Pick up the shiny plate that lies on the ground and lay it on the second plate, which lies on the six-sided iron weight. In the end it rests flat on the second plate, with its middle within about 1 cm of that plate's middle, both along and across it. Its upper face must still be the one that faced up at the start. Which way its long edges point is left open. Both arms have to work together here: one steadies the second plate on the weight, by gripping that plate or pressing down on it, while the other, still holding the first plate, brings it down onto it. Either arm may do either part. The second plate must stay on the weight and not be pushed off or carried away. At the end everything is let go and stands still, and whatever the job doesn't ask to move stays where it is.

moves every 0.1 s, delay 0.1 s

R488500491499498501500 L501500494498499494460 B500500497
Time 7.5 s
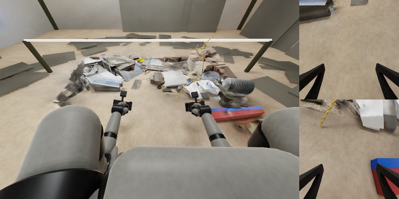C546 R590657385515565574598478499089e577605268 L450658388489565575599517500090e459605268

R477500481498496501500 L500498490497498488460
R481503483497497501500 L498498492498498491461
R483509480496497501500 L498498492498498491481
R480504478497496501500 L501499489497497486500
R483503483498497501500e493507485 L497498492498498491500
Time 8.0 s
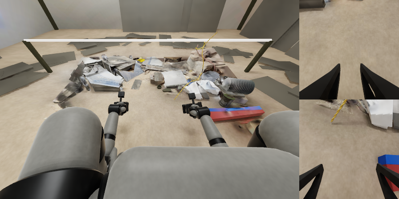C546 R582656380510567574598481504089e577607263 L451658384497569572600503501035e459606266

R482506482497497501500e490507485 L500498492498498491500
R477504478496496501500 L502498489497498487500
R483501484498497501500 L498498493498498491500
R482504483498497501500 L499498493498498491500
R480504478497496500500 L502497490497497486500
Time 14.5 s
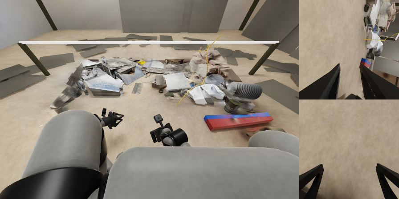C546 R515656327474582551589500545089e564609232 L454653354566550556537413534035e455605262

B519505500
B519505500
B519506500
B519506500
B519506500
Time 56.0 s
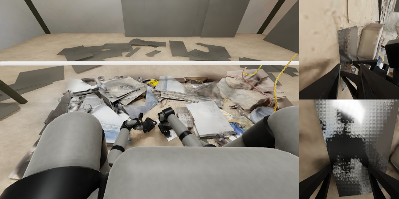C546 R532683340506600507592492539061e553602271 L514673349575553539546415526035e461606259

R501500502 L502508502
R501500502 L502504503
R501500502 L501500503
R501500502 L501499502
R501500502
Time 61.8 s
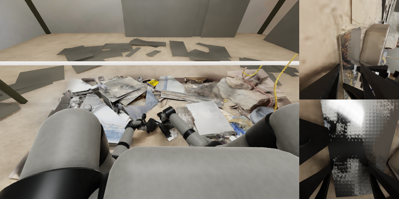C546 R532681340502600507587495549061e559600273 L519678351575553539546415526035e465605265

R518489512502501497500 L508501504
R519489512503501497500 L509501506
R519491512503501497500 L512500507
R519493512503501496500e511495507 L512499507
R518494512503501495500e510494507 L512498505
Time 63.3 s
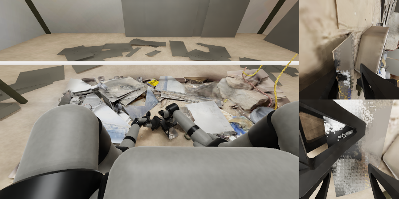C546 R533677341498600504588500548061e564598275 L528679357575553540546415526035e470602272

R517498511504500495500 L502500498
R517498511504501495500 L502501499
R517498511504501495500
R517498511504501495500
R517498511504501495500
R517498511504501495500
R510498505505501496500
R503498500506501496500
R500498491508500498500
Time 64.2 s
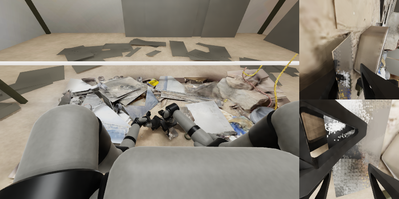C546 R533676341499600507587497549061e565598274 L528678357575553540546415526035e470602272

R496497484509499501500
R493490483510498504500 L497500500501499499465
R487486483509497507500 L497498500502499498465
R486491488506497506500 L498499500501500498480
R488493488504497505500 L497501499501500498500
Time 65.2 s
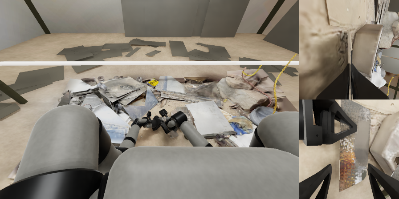C546 R533663337496594535585485550060e573604255 L530677356578548541541412524002e470603271

R489498489500498504500 L496501500
R489496490501497504500 L497501500
R489498488501497504500 L497501500
R489498488502497504500 L497501501
R489500490500498503500 L498500501
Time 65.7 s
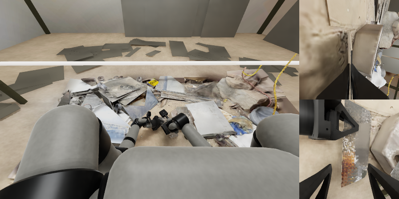C546 R532661335493592538584485552060e574604251 L529677356578548541541412524002e470603271

R490503492499499503500
R491503494499499503500
R492504493498499502500
R491503494499499503500
R491503494499499503500
R493503495
R494501497
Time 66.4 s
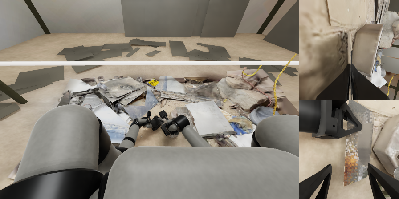C546 R531661333491592539584486553060e574605250 L529677356578548540541412524002e470603271

R496500499
R497501499
R499501499
hold
hold
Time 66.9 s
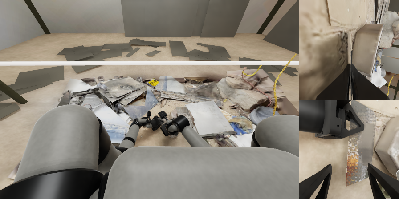C546 R530661333490592539584487553060e574605249 L529677356578548540541412524002e469603271

hold
hold
R490499489500499500460 L498500499
R480498478501499500460 L497499498
R483500479501499500460 L497500498
R487499481501500499475 L495500497
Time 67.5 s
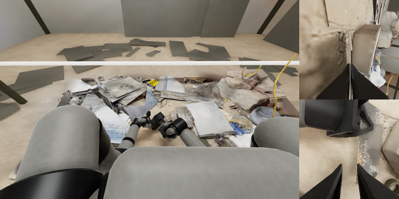C546 R523660327487591539583488555015e572606246 L529675356578547541541412523002e469603270

R488495483503500498493e488505479 L494498496
R486493483503499500500e489505480 L493495497
R489497483500499501500 L493492497
R498493494502498499500 L496488498501500499498
R502490499504498498500 L498486499502500497498
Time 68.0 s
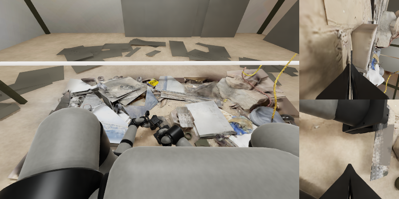C546 R516657321485589542582487556000e569607238 L526672355579547541541412523002e467605267

R504489500505498498500e505499494 L500483500502501497498
R504488502505497498500 L500482500501501497498
R501490499503497499500 L500481500501500497498
R501491499502498499500 L499481500502500497498
R503491502503499499500 L499483499502501497498
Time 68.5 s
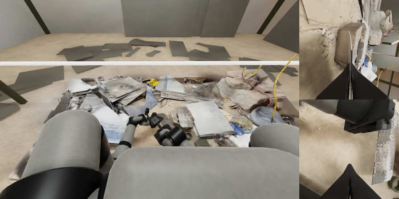C546 R516652320484587547580483558000e571606237 L527661355582540541535408520002e466606263

R503492503503500498500 L498487499
R503494502e498501498 L498490499501500499498
R503496503 L499494500
R502497501501500499500 L499496499
R501500498 L499496499500500499498
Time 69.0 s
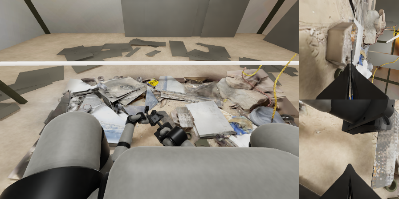C546 R517648321485585551579480558000e572606236 L526655355583537541533407517002e466607261

R501499499 L499494500
R503499499501500499500 L498494500500500498498
R503498500 L498493501
R503499499 L499495500
R502500500 L500497501
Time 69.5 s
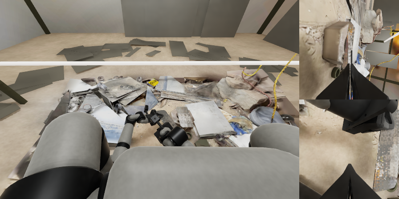C546 R516647321484584551579480558000e572606236 L526652355584535541530406517002e466607260

R503500500
R503501500
R503501500
R503501500
R502501500
hold
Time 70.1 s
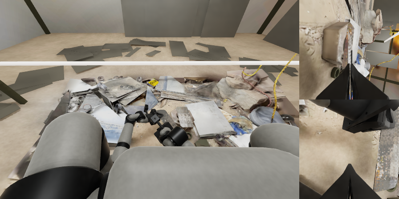C546 R516646321484584551579480558000e572606236 L526651355584535541531406517002e466607260

hold
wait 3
R515501503500499499500 L512501505501498499498
R529501507 L525501510501497499498
R533500509 L530499511501497499498
R529500509500498501500 L533496511501497499498
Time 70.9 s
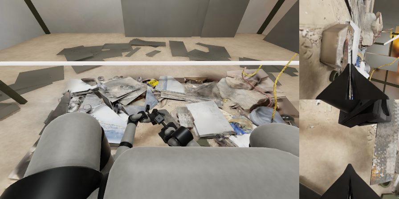C546 R525647322487585551578478558000e577604236 L531652357583535543529406518002e469607261

R529501509499497501500 L530498515502496500498
R525501508 L527498511501497499498
R523500509 L526497511501497499498
R526500511500497502500 L528497514502496499498
R522501509e521489504 L524495510502498499498
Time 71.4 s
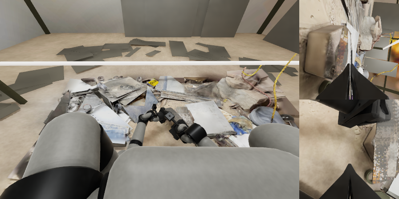C546 R540647326486586550577478560000e588600236 L543653362580535549528406520002e477606264

R516504505e519489505 L522494509502497499498
R522504510499498501500 L523496513502495499498
R532503518500498498500 L528496510502496499498
R524505514 L527495509502496499498
R520508514 L521495511503496498498e518496505
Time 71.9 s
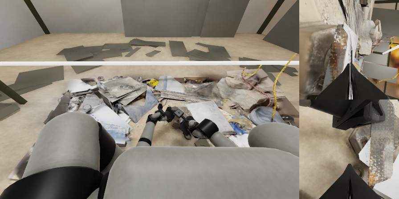C546 R552648331485586549575478562000e597594238 L554653365577534554526406522002e485604267

R520510515499498500500 L520498508502498498498
R516513514e509492514 L516501507501498498498
R512511514499498500500 L510505506
R511509513 L507501508503498500498
R504504508 L505497508503498500498
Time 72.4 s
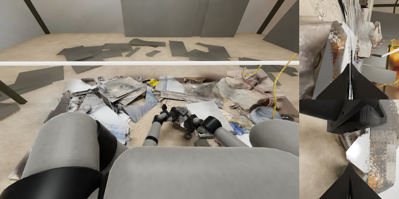C546 R561653337485587546574479564000e601591242 L561656367575533557524406523002e490602270

R501505506 L505496506
R501506507 L504499504
R502507507500499500500 L503499505
R500505507 L502500505
R500505507 L503498505
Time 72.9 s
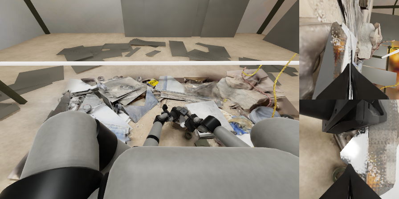C546 R564656339486588546573478564000e601590244 L563657368575533558524406523002e491601271

R501505507e502497508 L503498505502499499498
R500506506e502497509 L503498506502498499498
R501502506 L502497505
R502500504 L502495504
R499500503 L502496503
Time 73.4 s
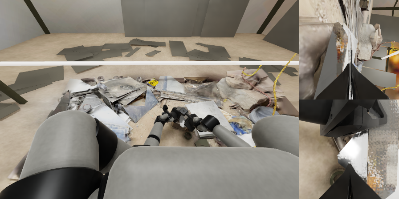C546 R564658341485588546573479565000e601589246 L563658369574533559523406523002e492600272

R499500502 L502496503
R499500502 L502496503
R499500502 L501497503
L500499502
hold
hold
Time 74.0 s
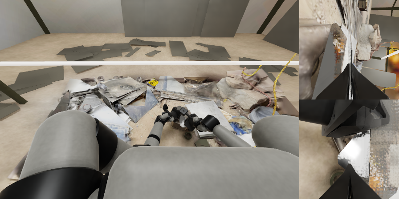C546 R564658342484587546573479565000e601589246 L564657369574532560523405522002e492600273

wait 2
R500503501499500499500 L499501501
R500506503 L498502503
R499506503 L498503504
R498507502 L497503504
R497507502 L497503504
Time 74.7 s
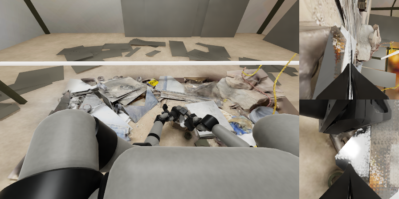C546 R565660343486588545573478565000e600590248 L563657370574531560523405521002e492599274

R498506502 L497503503
R498506503 L497502504
R497507503499500500500 L497503504
R497507502 L496503505
R497505501 L498502502
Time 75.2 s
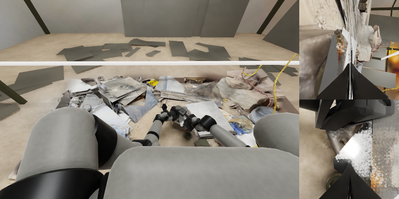C546 R565663344486588545573478565000e599591249 L562658372574531560523405521002e491598276

R498504500 L499500501
R497504499
R497505499
R497505499
R497505499
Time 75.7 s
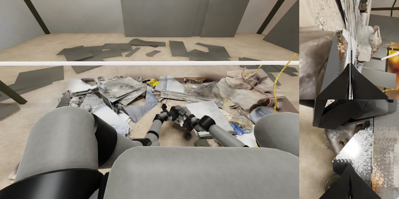C546 R565665344487588545573478564000e598591249 L562659372574531560523405521002e491598277

R496505499 L500502499
R497505499 L500502499
R497505499 L500502499
R498505499 L500502499
R497505499
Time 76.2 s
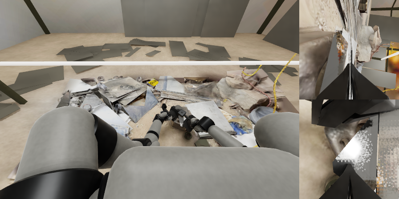C546 R565667344486588545573478565000e598592249 L562658373574531560523405521002e491598277

R498506499
R500500500500500500500 L500500500
R500500500
hold
hold
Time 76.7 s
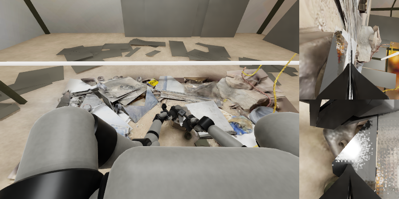C546 R565667345486588546573478564000e597592250 L562658373574531560523405521002e491598277

R499502500
R499503499
R500503499
R500503499
R500503499
R500503499
R500503499
R500503499
R500503499
R500503498
R500503498
R500503498 L500502500
R500503499 L500504500
R500503499 L501505499
R500503498 L500504501
R500502498 L500501503
R500502499 L501499505
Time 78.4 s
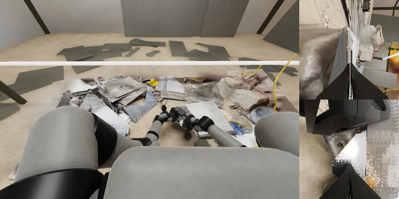C546 R565667346486588546573478564000e597592250 L562662371574533559524406523002e491597278

R500502499 L502499504
R500502499 L501499504
R500502498 L501501503
R500502498 L501502503
R500502499 L500500500
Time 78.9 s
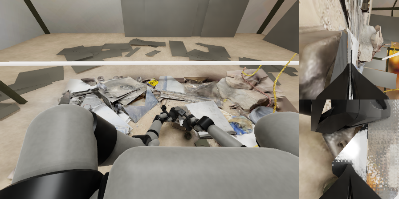C546 R565667346486588546573478564000e597592250 L562662372574531559523405522002e491596280

R499502499 L500500500
R500502499
R500502499 L501502499
R500502499 L500502500
R500502499 L500503500
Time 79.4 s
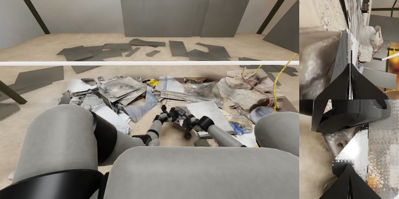C546 R565667346486588546573478564000e597592250 L562662372574531560523405522002e491596280

R500502498 L500502500
R500502499
R500502499 L500502500
R500502499 L500502499
R500502498
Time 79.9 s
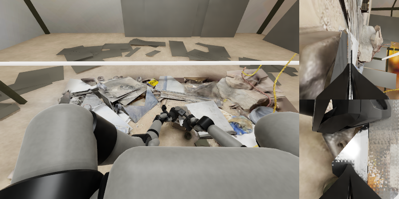C546 R565667346486588546573478564000e597592250 L562662372574531560523405521002e491595281

R500502499
R500502499
R500502499
R500502499 L501502501497500503514
R500502498 L501502502494500506510
R500502499 L502501502492500509517
R500502499 L503497503492500510510
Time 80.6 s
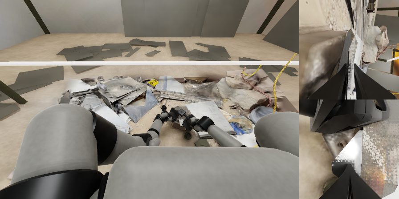C546 R565667346486588546573478564000e597592250 L561664372571540558530408527014e492595281

R500502499 L503497500491501509506
R500502499 L503498497491501509500
R500502499 L498498494495501505500
R500502499 L495496493
R500502498 L492501488
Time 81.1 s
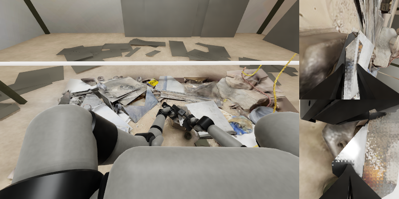C546 R565667346486588546573478564000e597592250 L560662373564555553542417536022e494595280

R500502499 L488508484498502501500
R500502499 L489506484498505500500
R500502499 L489502486499507500500
R500495498 L487493487501508500500
R500488497 L487486486501509498500
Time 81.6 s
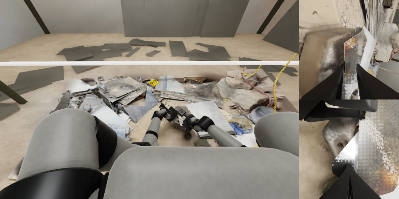C546 R565667346486588546573478564000e598592250 L554662367568556548544417534022e490600274

R500477489 L487485485501509497500
R499471484 L487490485501507498500e495509486
R500475483 L489493486500506498500e499507488
R501484483 L492496490499504499500
R500487485 L497494494
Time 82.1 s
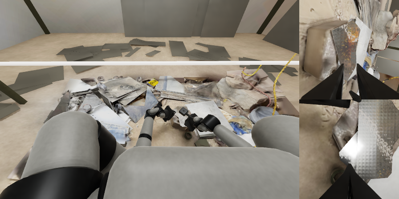C546 R564657340485588545573479565000e602589246 L549655362576552541544414526022e486603269

R500489488 L498495496500502499500
R499490491 L498498494
R500492492 L497500495e507502495
R500492493e508492499 L497499496500501500500e510501496
R500493493e509491500 L500498496
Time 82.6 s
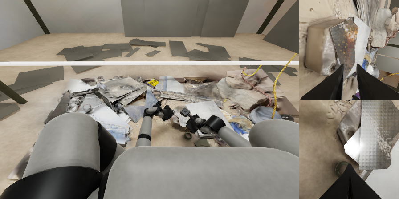C546 R564652335485588545573479565000e604587242 L547653361576552539545414525022e487604267

R500492496 L502495498501502498500
R497490496 L501496498
R499493497 L501497498e511499499
R500497497 L501498499e512499499
R499498498e503496501 L504498499
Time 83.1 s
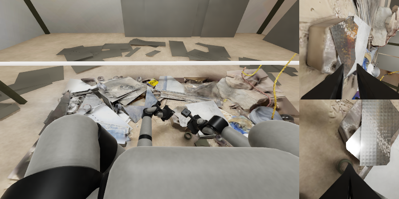C546 R564650333486588545573479565000e607584241 L546652360577551538545414524022e489604266

R499497499e503496502 L503499498
R500497501 L502499498
R499496502 L502499498
R499497502
R499498502
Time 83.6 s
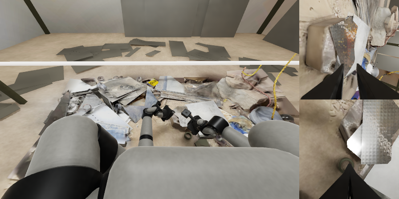C546 R564650332486588545573479565000e607583241 L546652360577551538545414524022e491604266

hold
hold
hold
hold
hold
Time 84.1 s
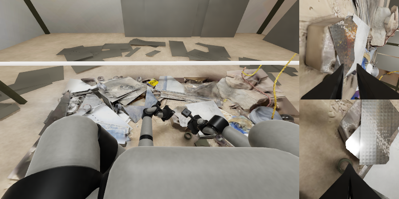C546 R564650333486588545573478565000e607583242 L546652360577551538544414524022e491604266

hold
hold
hold
hold
hold
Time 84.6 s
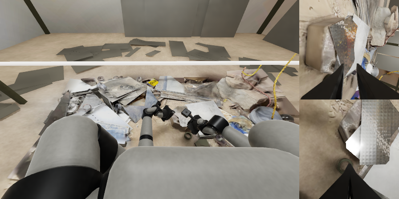C546 R564650333486588545573478565000e607583242 L546652360577551538544414524022e491604266

hold
hold
hold
hold
hold
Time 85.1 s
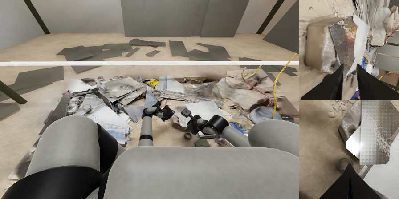C546 R564650333486588545573478565000e607583242 L546652360577550538544414524022e491604266

done
